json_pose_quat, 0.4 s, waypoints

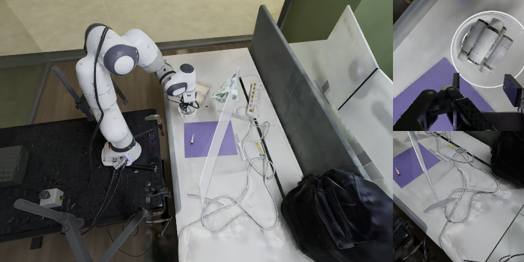R 384 219 128, 0 9 -100, 74 67 6, 59. Camera 290 -609 1185, 9 52 -85, 98 -17 0
{"arm": {"position": [0.384, 0.219, 0.128], "rotation": [0.018, -0.403, -0.914, -0.040], "gripper": 0.059}}

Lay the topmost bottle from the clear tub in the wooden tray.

{"arm": {"position": [0.380, 0.230, 0.128], "rotation": [0.003, -0.604, -0.797, 0.001], "gripper": 0.058}}
